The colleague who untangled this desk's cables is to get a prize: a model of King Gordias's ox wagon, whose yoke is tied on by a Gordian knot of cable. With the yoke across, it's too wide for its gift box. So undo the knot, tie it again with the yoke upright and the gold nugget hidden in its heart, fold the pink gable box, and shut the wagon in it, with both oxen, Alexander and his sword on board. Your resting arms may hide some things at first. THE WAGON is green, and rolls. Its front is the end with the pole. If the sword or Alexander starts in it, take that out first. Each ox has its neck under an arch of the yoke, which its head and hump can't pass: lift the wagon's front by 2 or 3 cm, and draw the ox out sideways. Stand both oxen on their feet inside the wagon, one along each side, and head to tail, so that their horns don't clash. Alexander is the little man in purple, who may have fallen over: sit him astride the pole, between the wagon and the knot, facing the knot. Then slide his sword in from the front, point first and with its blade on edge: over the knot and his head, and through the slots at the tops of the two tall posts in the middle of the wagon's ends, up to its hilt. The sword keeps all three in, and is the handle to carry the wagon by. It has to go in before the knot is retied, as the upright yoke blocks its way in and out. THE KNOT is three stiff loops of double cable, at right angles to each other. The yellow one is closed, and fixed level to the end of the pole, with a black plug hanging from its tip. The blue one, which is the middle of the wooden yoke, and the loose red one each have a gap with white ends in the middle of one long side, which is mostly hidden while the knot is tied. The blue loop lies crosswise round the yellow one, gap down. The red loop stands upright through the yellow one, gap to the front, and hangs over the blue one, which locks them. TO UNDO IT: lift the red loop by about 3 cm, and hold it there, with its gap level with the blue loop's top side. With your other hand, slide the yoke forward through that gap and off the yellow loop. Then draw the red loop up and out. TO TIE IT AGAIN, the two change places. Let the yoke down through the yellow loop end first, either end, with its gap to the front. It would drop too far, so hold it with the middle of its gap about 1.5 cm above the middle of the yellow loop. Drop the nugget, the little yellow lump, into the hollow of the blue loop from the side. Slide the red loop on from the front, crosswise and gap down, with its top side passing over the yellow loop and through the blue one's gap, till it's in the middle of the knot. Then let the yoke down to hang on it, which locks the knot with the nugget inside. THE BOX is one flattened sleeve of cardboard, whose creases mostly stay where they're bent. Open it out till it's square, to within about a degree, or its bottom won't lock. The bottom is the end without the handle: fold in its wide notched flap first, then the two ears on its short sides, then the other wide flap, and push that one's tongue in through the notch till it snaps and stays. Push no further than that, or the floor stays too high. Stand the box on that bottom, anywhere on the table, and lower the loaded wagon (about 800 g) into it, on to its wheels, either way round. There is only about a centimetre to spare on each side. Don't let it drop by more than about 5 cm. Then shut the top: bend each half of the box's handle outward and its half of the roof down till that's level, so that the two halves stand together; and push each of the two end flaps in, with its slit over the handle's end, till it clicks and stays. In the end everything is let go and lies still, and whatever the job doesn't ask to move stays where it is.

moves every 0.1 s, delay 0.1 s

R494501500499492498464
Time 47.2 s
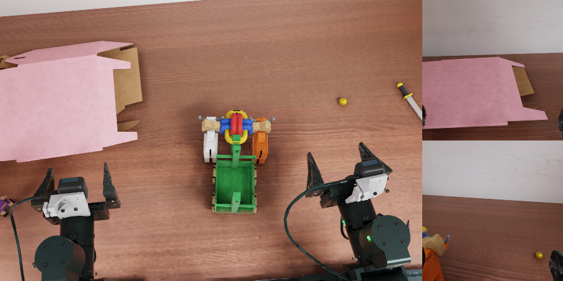C571 R556679307481509598598501519097 L436682301488511599599507511096

R487503501497484496464
R480503500496477495483
R471501498496471494500
R468495496498468494500
R467488496500467494500
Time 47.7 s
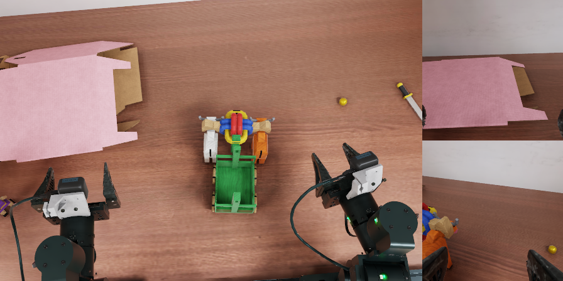C571 R553686309463521590592501538061 L436682301488511599599507511096

R468482496503466494500
R469481496504467494500
R471482496504468494500
R473482497505468494500
R476483499505469494500
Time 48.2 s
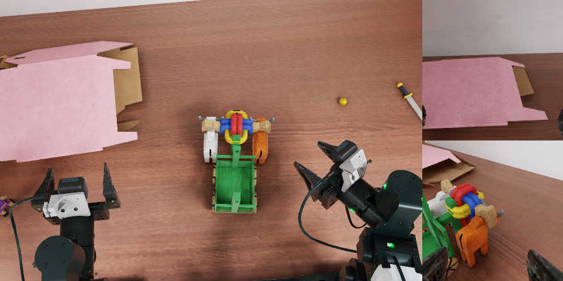C571 R544687308436529571574502567061 L436682301488511599599507511096

R477484500506469494500
R478483501508470494500
R478482501510470495500
R476482501511469495500
R477483503511469496500
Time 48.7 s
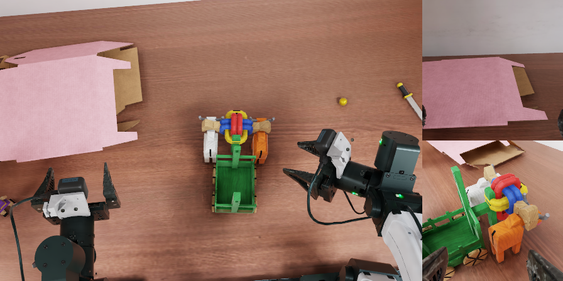C571 R537690307418540541548510587061 L436682301488511599599507511096

R477484505512469496500
R477486507513469497500
R476489508515476498500
R478491509516483500500
R481492505511489501500
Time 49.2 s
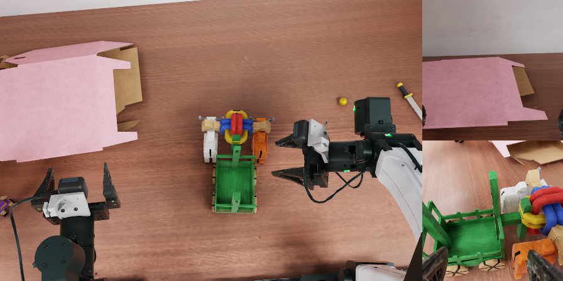C571 R529690306411545510515509598061 L436682301488511599599507511096

R484493507507493501500
R487493508505495501500
R488493507504496501500
R489494508503496501500
R488494507502497501500
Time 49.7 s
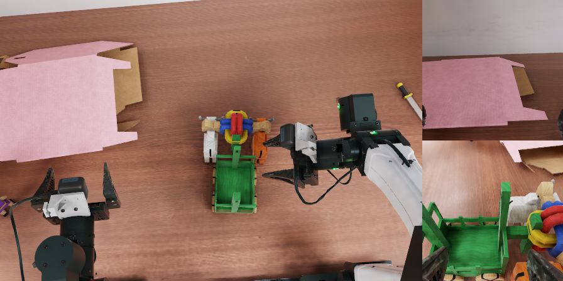C571 R524691306410544505507503600061 L436682301488511599599507511096

R488495508502497501500
R491494507
R494494506
R495492507
R495492507
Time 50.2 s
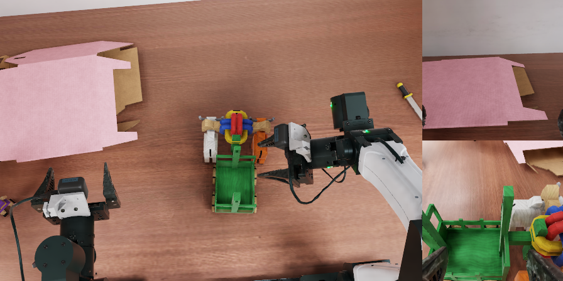C571 R522692306410544502504504600061 L436682301488511599599507511096

R495492507
R495492507
R496492507
R496492507
R496492507
R496492506
R496492507
R496493505
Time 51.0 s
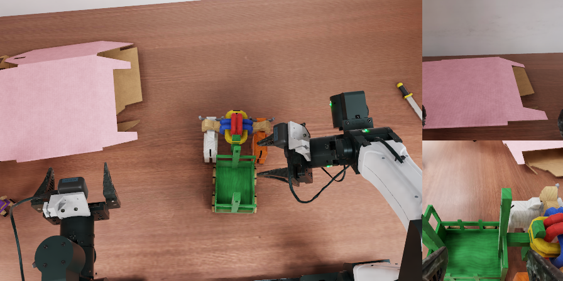C571 R521691307410544503504503600061 L436682301488511599599507511096

R496494505
R497494504
R497494505
R497494505
R497494505
R497494504
R497494504
R497494504
R497494504
R497494504
R498495504
R499496503
R499498501
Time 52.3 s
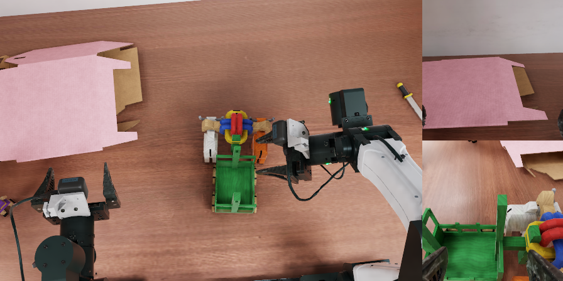C571 R521690308410544503504502600061 L436682301488511599599507511096

hold
hold
hold
R494506500498500500478
R489513500497500500478
R487517500495500499490
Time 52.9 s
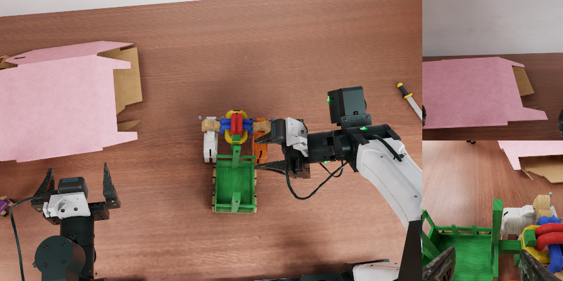C571 R518690310410543504503497600039 L436682301488511599599507511096

R488521498492502498500
R487523495491502498500
R487522492491502498500
R489521490491502497500
R495518490491503497500
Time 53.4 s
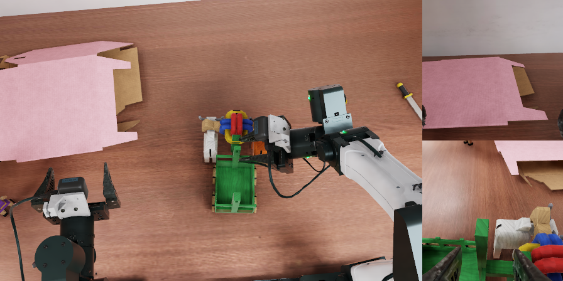C571 R512693312409542503502497600039 L436682301488511599599507511096

R497516492493503497500
R497515494494502498500
R496515494495502498500
R496515494495502498500
R497514493495502498500
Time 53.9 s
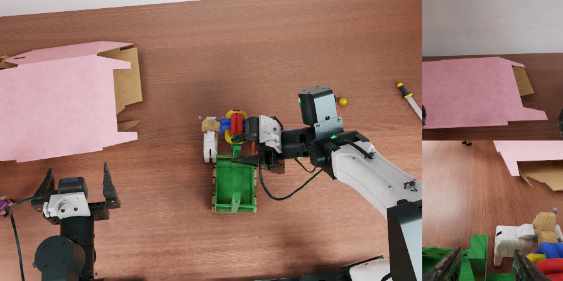C571 R508694312409542504503498600039 L436682301488511599599507511096

R500513494495502498500
R502511495495501497500
R503511494496501497500
R502510495496501498500
R502509496497501498500
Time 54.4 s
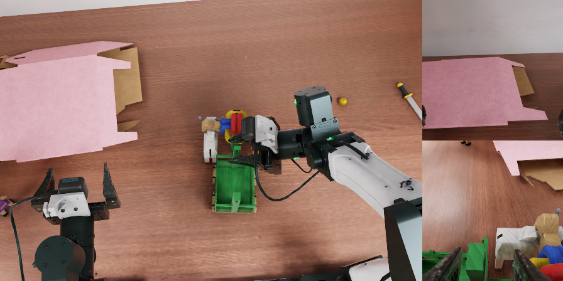C571 R507695312410543503504500600039 L436682301488511599599507511096

R502508496497501498500
R502508496
R502508496
R503508496
R503508496
R503508496
R502508496
R503508496
R503508496
R502507496
R502507496
R502507495
R502507495
R502507495
R502507495
R502507495
R502507495
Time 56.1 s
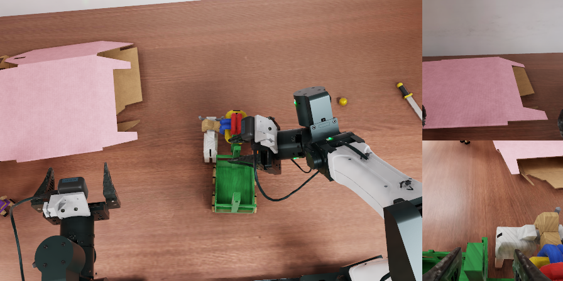C571 R507695312410544504504500600039 L436682301488511599599507511096

R502505497
R501503498
R501502499
R501502499
R501502499
R501502499
R501502499
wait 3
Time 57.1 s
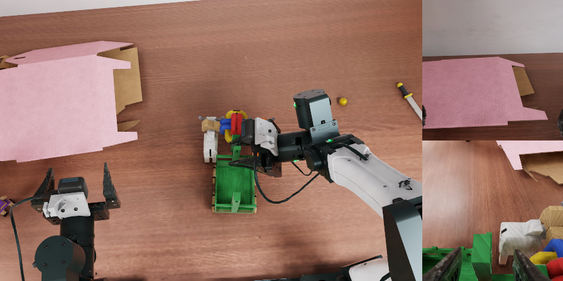C571 R508697311410544503504502600039 L436682301488511599599507511096

R500500500500500500462
R500500500501500500462
R500500500501500500487
R500500500500500500494
R500500500500500500494
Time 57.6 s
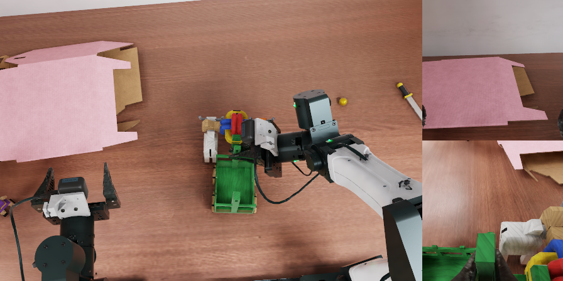C571 R508697311411545503504501600008 L436682301488511599599507511096

R500500500500500500494
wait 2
R500486502501500501494
R499473503502500501494
R499475504
R498479507504501502494
R497482506502500504494
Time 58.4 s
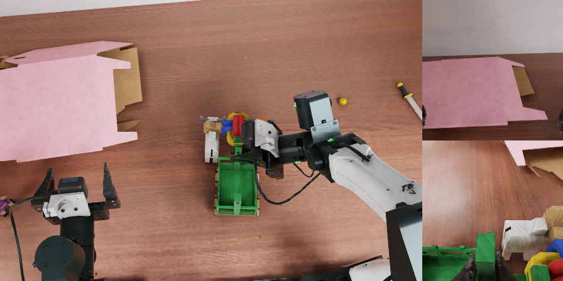C571 R508697310412547502504503600008 L436682301488511599599507511096

R497484504501500504494
R497484504501500503494
R497484504501500503494
R497483505501500504494
R497483505502500504494
R497483505502500504494
R497484504501500503494
R497484504501500503494
R497483505501500504494
R497483505502500504494
R497483505502500504494
R497484504501500504494
R497484504501500503494
R497484504501500503494
R497484505501500504494
R497483505502500504494
R497484504501500503494
R497484504501500503494
R497484505501500504494
R497483505502500504494
R497484505501500504494
R497484504501500503494
R497484504501500503494
R497483505501500504494
R497483505502500504494
R497483505502500504494
R497484504501500503494
R497484504501500503494
R497484505501500504494
R497483505502500504494
R497484504501500503494
R497484504501500503494
R497483505502500504494
R497483505502500504494
R497484504501500503494
R497484504501500503494
R497483505502500504494
R497483505502500504494
R497484504501500503494
R497484504501500503494
R497484505501500504494
R497483505502500504494
R497484505501500504494
R497484504501500503494
R497484504501500503494
R497483505502500504494
R497483505502500504494
R497484504501500503494
R497484504501500503494
R497483505501500504494
R497483505502500504494
R497483505502500504494
R497484504501500504494
R497484504501500503494
R497484504501500503494
R497484505501500504494
R497483505502500504494
R497484504501500504494
R497484504501500503494
R497484504501500503494
R497484505501500504494
R497483505502500504494
R497484504501500504494
R497484504501500504494
R497484504501500503494
R497484504501500503494
R497484505501500504494
R497483505502500504494
R497484504501500504494
R497484504501500503494
R497484504501500503494
R497484505501500504494
R497483505502500504494
R497484504501500504494
R497484504501500503494
R497484504501500503494
R497484505501500504494
R496470507504500504494
R496457509505500505494
R496450509506500505494
R494444509507500507494
R493440508508499509494
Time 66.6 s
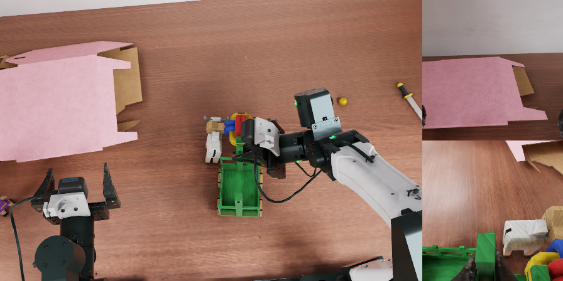C571 R510695310414552503506505600008 L436682301488511599599507511096

R491435508508498510494
R491443507507497511494
R491453506506497511494
R492462504504497510494
R492466502503497510494
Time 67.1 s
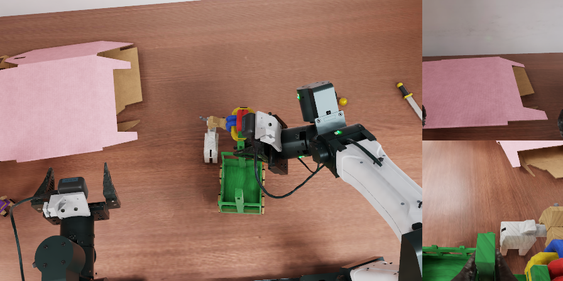C571 R510690310415552504507505600008 L436682301488511599599507511096

R492465503504497510494
R491465504504497510494
R491465504504497511494
R491465504504497511494
R491465504504497511494
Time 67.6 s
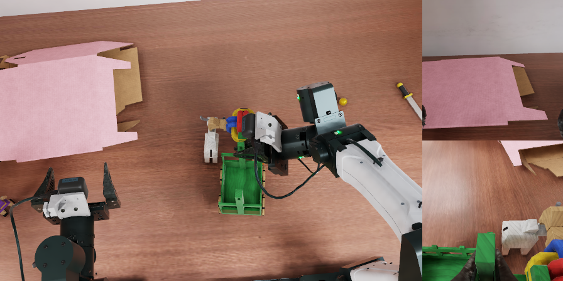C571 R510690310415553503507505600008 L436682301488511599599507511096

R491465504504497510494
R491465504504497510494
R491465504504497510494
R491465504504497511494
R491465504504497511494
R492466503504497510494
R492466502504496510494
R492466502505496510494
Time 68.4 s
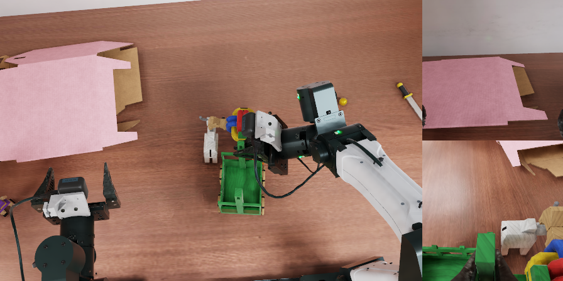C571 R510690310415552504508505600008 L436682301488511599599507511096

R492466502505496510494
R492467502504496510494
R492467502504496510494
R492467502504496510494
R492468501504496510494
R492468501504496510494
R493471500504497509494
R494474499503497508494
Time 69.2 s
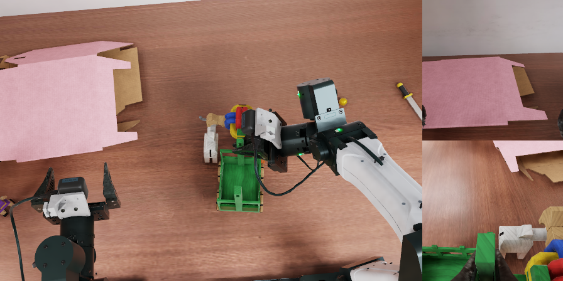C571 R509688311414551504507504600008 L436682301488511599599507511096

R494475499503497508494
R494475500503497508494
R495475500503497508494
R494475500503497508494
R494475500503497508494
R494475500503497508494
R494475500503497508494
R495475500503497508494
R495478499503497507494
R496484498502498505494
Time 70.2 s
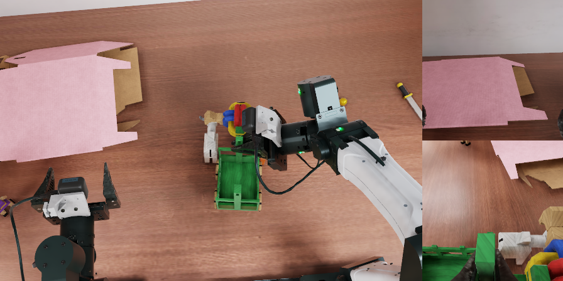C571 R508685311412548503506503600008 L436682301488511599599507511096

R498490498501498504494
R499492499501499503494
R498492499501499503494
R498492499501499503494
R498492499501499503494
R499493499502499503494
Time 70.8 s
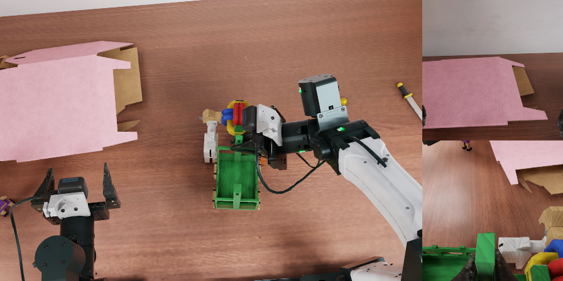C571 R508684311412547503505503600008 L436682301488511599599507511096

R499493499502499503494
R499493498501498503494
R499494498
R498494498
R498494498
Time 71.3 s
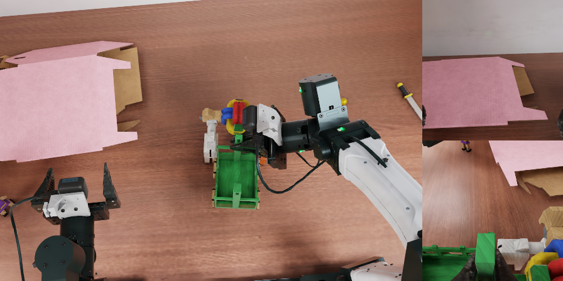C571 R508683312411546504505503600008 L436682301488511599599507511096

R499495498
R499490484
R499485470
R500486468
R499493460
R499501457495500499494
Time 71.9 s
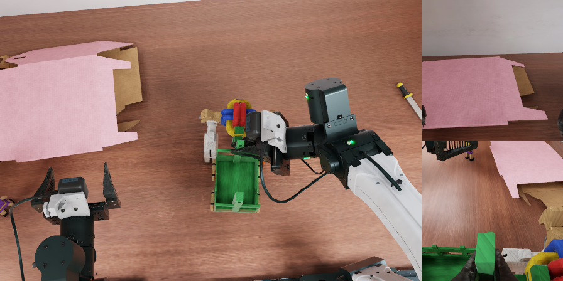C571 R508676306410543506504497600008 L436682301488511599599507511096

R495503453495500499494
R491502455496500499494
R483507460495500499494
R478514466494501497494
R483518477493503496494
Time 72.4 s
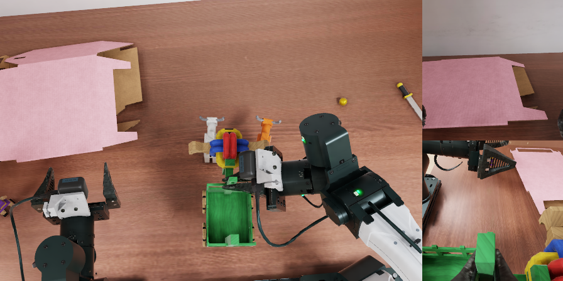C571 R502670288408540501498495600008 L436682301488511599599507511096

R489533486492505494494
R491544493493505493494
R494542496494505493494
R499547499495505493494
R502548502497505494494
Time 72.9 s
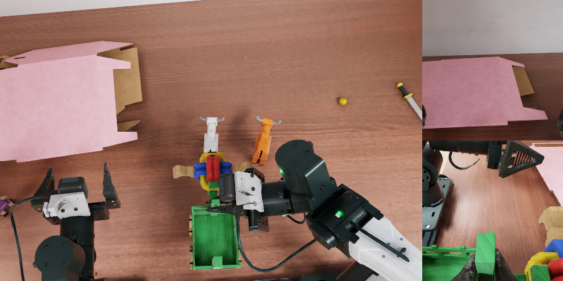C571 R496679280409541497497501600008 L436682301488511599599507511096

R503542503497504495494
R504541500497504494494
R503537499498503496494
R503535499498503496494
R504531499497503495494
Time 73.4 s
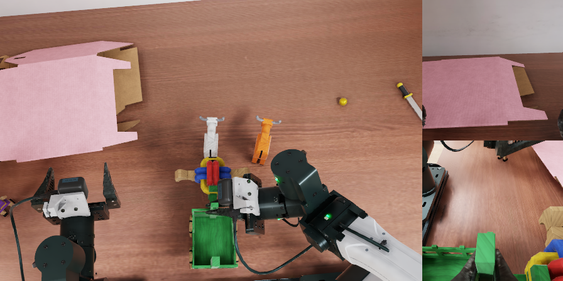C571 R496689281409542499499500600008 L436682301488511599599507511096

R505529498497502495494
R504525499498502496494
R504525498498502496494
R505526498498502496494
R505525497498502496494
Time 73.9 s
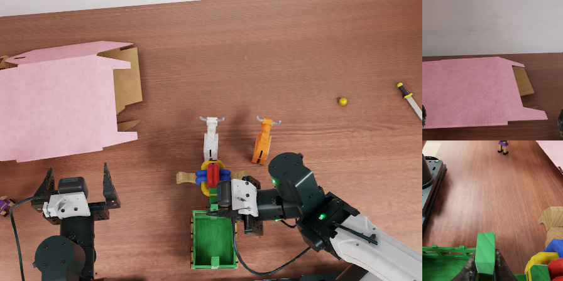C571 R496693281409542498499501600008 L436682301488511599599507511096

R504520498499502496494
R504515499499502496494
R503513499500502497494
R503513499500502497494
R503513499499502497494
R503513499499502497494
R503513499499502497494
R503513499499502496494
R503513499499502497494
R503513499499502497494
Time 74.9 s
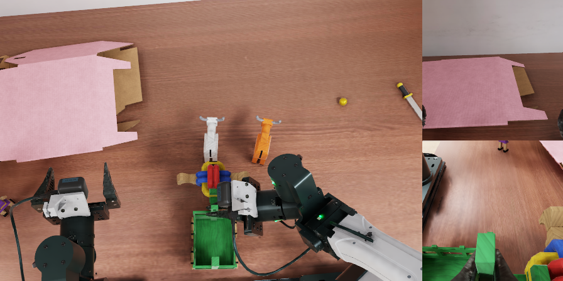C571 R496694281410543499499501600008 L436682301488511599599507511096

R503512499499502497494
R504512498499502497494
R504512498499502497494
R504512498499501497494
R503511499499501497494
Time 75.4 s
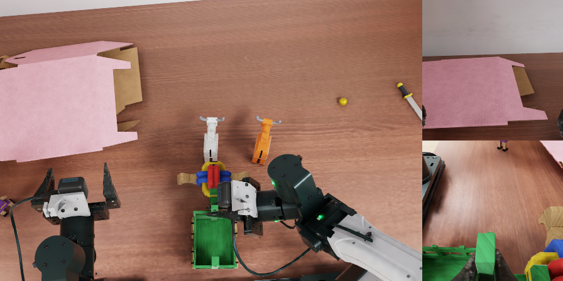C571 R496695281410543499499501600008 L436682301488511599599507511096

R503510499499501497494
R503510499499501497494
R503510499499501497494
R503510499500501497494
R503510499
R503509499
R503509498
R503509498
R502509498
R502509498
R502509498
R503509499
R503509499
R502507499
R502506499
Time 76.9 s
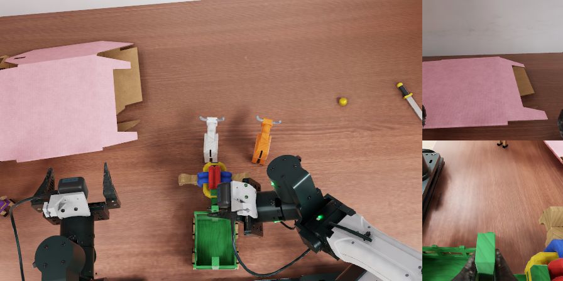C571 R496696281410544499500502600008 L436682301488511599599507511096

R502505499
R502505499
R502505499
R502505499
R502505499
R502505499
R502505499
R501504499
R500502499
R500502499
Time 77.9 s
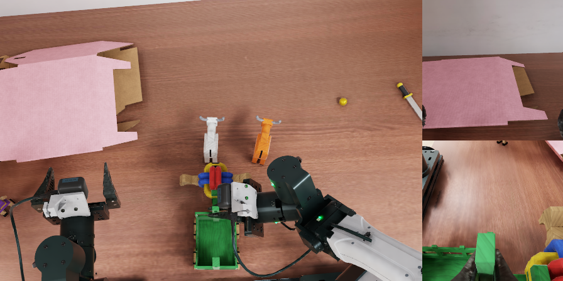C571 R497697281411545499500501600008 L436682301488511599599507511096

R500502499
R500502499
R500502499
R500501500
R500500500
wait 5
R500500500500500500530
R500500500500500500530
R500500501500500500518
R501501503
R501501504
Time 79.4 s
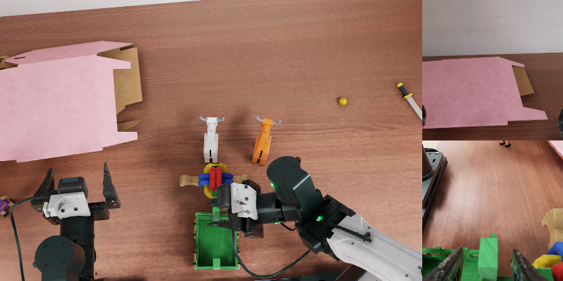C571 R496697280410544497498503600036 L436682301488511599599507511096

R501501504
R507486505502502499540
R512471505502502499540
R512460509505502502539
R510459513507502503522
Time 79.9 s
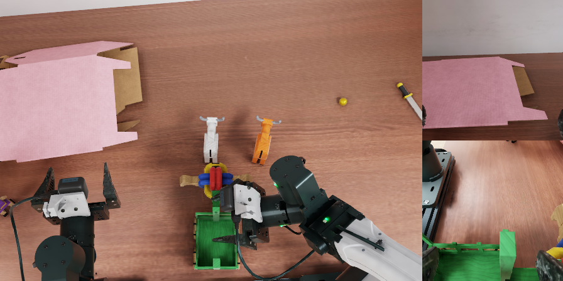C571 R499692278411546495498507600081 L436682301488511599599507511096

R509471511506502501510
R508478510505502501500
R505486510505502501500
R503493510505502500500
R503497510504502499500
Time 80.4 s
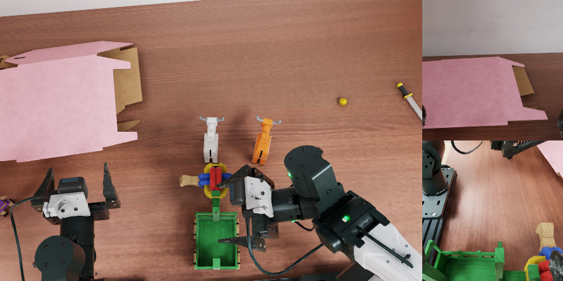C571 R501682278410544496498505600096 L436682301488511599599507511096

R503498510504502499500
R502498510504502499500
R502499510504503499500
R502499510503503499500
R502499510503503499500
